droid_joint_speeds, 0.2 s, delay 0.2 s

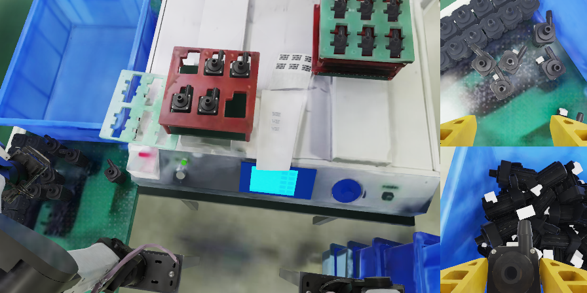R joints -79 65 70 -65 -1 0, 54 -493 402, 11 -51 -86, -98 -20 -1, 39. L joints 58 83 45 -26 0 0, 168 503 223, 22 36 -90, 85 -53 0, 56. Camera 54 6 880, 32 9 -94, 13 -99 -6

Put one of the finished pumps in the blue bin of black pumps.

[0.02, 0.36, 0.10, -0.17, 0.01, 0.02, 1.00, 0.00, 0.00, 0.00, 0.00, 0.00, 0.00, 0.40]
